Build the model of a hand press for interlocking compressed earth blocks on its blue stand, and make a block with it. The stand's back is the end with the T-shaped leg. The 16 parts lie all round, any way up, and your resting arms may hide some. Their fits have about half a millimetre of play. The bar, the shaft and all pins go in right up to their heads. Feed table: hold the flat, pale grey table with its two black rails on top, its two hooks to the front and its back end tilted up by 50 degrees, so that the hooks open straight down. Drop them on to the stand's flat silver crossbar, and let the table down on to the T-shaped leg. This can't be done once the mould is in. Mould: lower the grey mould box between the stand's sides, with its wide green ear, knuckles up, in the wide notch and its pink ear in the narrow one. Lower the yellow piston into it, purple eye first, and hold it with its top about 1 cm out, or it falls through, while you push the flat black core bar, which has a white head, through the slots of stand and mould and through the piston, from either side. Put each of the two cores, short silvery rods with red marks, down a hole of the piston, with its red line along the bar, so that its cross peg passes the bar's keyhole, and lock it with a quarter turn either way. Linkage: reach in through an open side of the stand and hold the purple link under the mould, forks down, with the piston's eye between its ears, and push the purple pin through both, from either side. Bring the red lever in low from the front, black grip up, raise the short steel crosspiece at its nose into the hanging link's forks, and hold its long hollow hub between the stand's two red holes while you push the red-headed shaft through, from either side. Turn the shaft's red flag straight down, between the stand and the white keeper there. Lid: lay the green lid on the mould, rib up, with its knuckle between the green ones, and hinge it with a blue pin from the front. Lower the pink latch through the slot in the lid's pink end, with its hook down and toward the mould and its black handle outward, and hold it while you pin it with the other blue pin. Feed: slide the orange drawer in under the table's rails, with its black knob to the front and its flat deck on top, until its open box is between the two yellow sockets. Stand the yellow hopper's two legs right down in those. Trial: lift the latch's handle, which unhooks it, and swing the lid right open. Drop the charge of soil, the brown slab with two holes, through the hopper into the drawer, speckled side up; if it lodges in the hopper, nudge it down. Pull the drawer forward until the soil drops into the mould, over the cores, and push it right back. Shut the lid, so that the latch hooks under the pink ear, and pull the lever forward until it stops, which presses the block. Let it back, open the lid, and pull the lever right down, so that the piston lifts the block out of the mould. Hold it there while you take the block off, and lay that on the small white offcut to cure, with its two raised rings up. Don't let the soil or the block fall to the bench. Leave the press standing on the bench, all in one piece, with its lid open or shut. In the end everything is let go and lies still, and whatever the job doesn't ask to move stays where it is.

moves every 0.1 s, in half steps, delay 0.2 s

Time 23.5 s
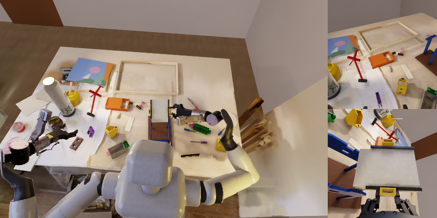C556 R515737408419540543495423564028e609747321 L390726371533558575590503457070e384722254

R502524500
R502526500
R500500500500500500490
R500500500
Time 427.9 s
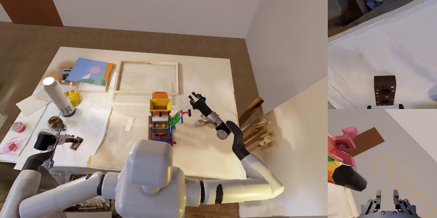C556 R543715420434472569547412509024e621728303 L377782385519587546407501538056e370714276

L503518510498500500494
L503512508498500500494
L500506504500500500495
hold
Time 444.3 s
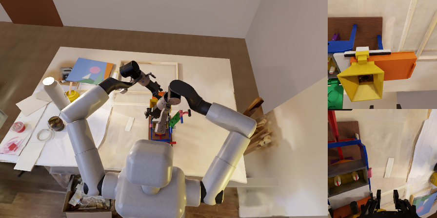C556 R487734394461591510408461498024e582676346 L503724428556582511493492599046e416677359

R555484531522504456500e449450474
R534484521514502475500e470470483
R515492509505500491500e489488491
R504496504
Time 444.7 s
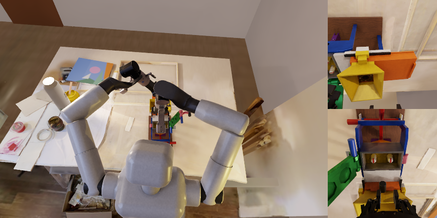C556 R499734400496597525400497496024e570664342 L503724428556582511493492599046e416677359

hold
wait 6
R500506502500500500508
R500510504500500500508
R501522506500500498505e481484488
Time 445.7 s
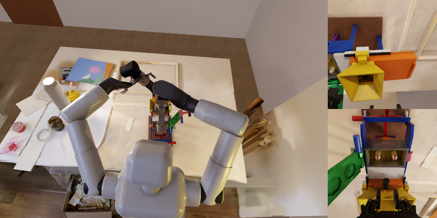C556 R501733401498596527400499496025e568662341 L503724428556582511493492599046e416677359

R501532506e475480486
R506520503
R504518504
R500518504e485490493
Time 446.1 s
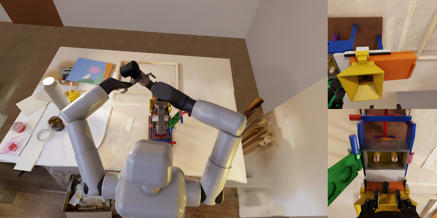C556 R500737402498596527400499496031e565660340 L503724428556582511493492599046e416677359

R500522504e481488492
R502514502
R502512502
R500514502
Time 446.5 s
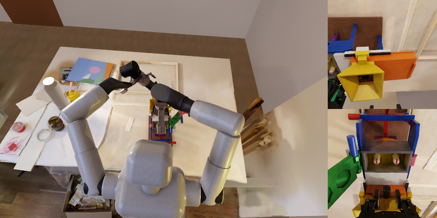C556 R500740403499596527400500496031e563659339 L503724428556582511493492599046e416677359

R500518502
R500514500
R500512500498500500494
R500512500500500500494
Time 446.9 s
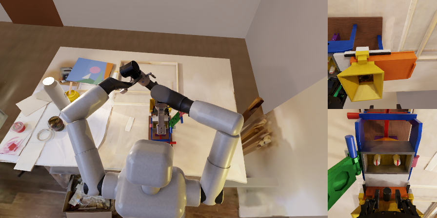C556 R501742404499596527400500496031e563659340 L503724428556582511493492599046e416677359

R502508500e494496499
R502506498e494496497
R500502500500500500481
R500502498498500500481
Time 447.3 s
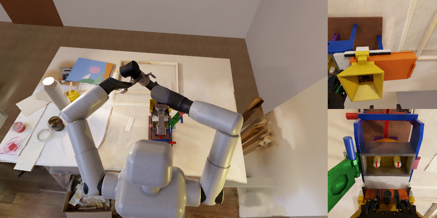C556 R501744404499596527400500496026e562659340 L503724428556582511493492599046e416677359

R500502498498500500488
R500502500500500500492
R500502500500500500492
R500502500500500500492
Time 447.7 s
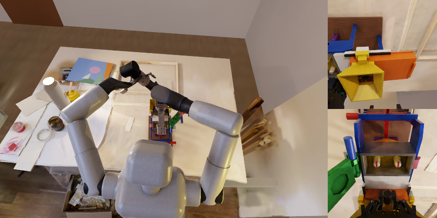C556 R501744404498596527400499496016e562659339 L503724428556582511493492599046e416677359

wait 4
R499502494
R501502490
R501502486
R501502484
R501502484
R498500482
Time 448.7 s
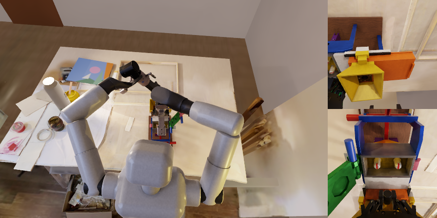C556 R501744403498596527400500496016e563659339 L503724428556582511493492599046e416677359

R500500482
R500502482
R501502484
R498502482
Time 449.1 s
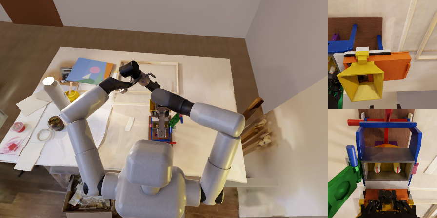C556 R501744400498596527400500496016e564658338 L503724428556582511493492599046e416677359

R498502482
R500502482
R500502480
R500502482
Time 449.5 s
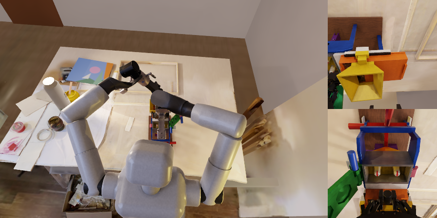C556 R501744398499596528400500496016e564657336 L503724428556582511493492599046e416677359

R500502482
R498500482
R498500482
R500502482
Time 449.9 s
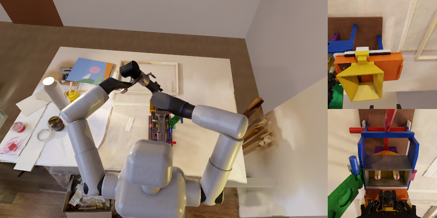C556 R501744395498596528400499496016e565656335 L503724428556582511493492599046e416677359

R500502482
R501502484
R498502482
R498500482
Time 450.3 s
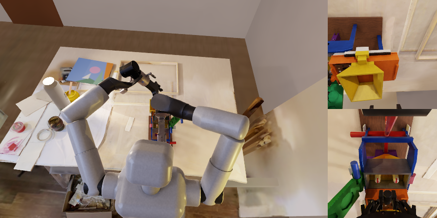C556 R501744393499596528400500496016e566656334 L503724428556582511493492599046e416677359

R500500482
R500502482
R500502482
R499500484
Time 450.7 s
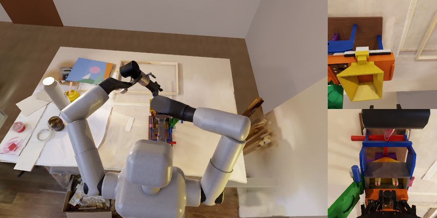C556 R501744390499596527400500496016e566655333 L503724428556582511493492599046e416677359

R498500482
R500502482
R501502484
R500500482
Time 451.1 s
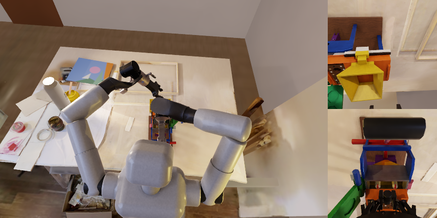C556 R501744388499596527400500496016e567654331 L503724428556582511493492599046e416677359

R500500480
R498500482e508504503
R499502484e509506505
R499502484
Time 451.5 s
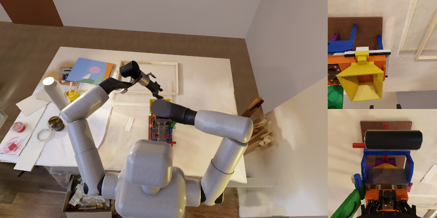C556 R502744385499596527400500496016e568654330 L503724428556582511493492599046e416677359

R501500486
R501500486
R501502484
R501502484
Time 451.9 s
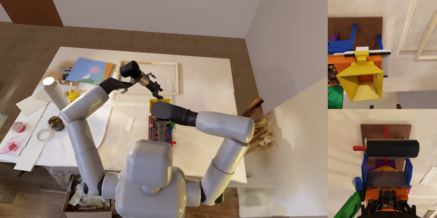C556 R501744383498596527400499496016e569654330 L503724428556582511493492599046e416677359

R501500486
R499500488
R499502490
R499502492
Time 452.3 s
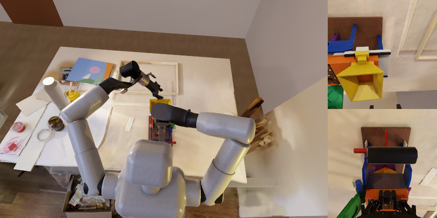C556 R502744381498596527400499496016e570654329 L503724428556582511493492599046e416677359

R499500494e505506508
R499500494e505506508
hold
hold
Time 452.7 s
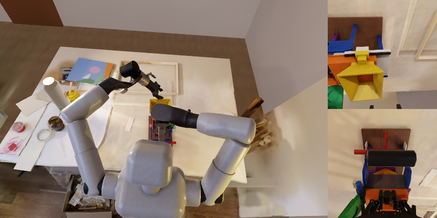C556 R502744380499596527400500496016e570654329 L503724428556582511493492599046e416677359

hold
R500502502
R499502508
R499502512
R499500514
R499500514
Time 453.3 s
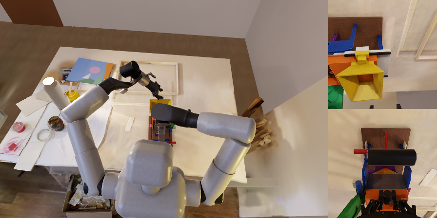C556 R501744381498596527400499496016e571655330 L503724428556582511493492599046e416677359

R499502514
R499502514
R499500514
R499500514
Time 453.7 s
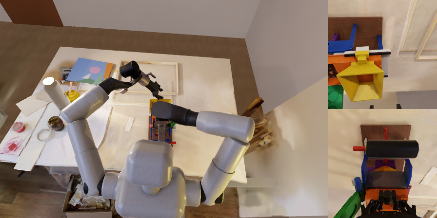C556 R501744383498596527400499496016e570655331 L503724428556582511493492599046e416677359

R499502516
R499502514
R499502514
R499500516
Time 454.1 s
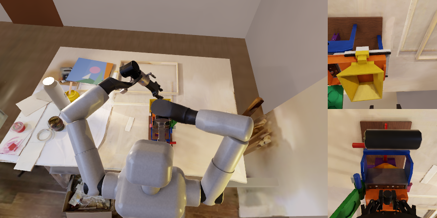C556 R501744385498596527400499496016e569656333 L503724428556582511493492599046e416677359

R499500514e488496501
R499502514e486496499
R501502514
R499500514
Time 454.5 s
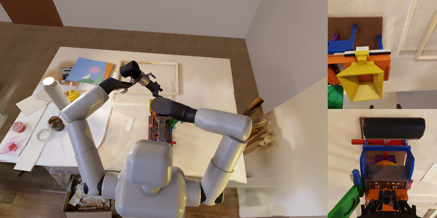C556 R501744388498596527400499496016e568656333 L503724428556582511493492599046e416677359

R499500514
R499502516
R499502516
R499502516
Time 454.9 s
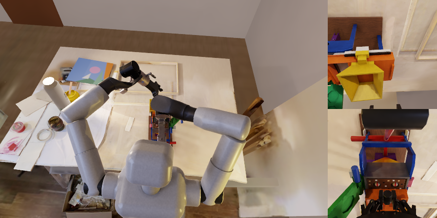C556 R501744391498596527400499496016e567656334 L503724428556582511493492599046e416677359

R499502514
R500500500
R500500500
hold
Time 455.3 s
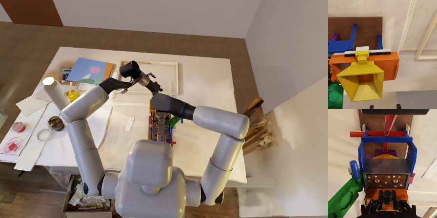C556 R501744393498596527400499496016e566657335 L503724428556582511493492599046e416677359

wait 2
R500500504
R499500508
R499500512
R499500516
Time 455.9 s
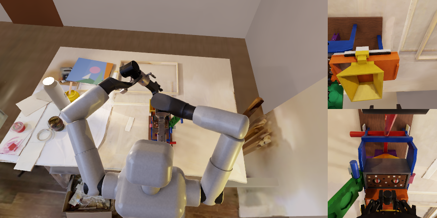C556 R501744394498596527400499496016e566657335 L503724428556582511493492599046e416677359

R499500514
R499500514
R499500514
R499500514e488496499
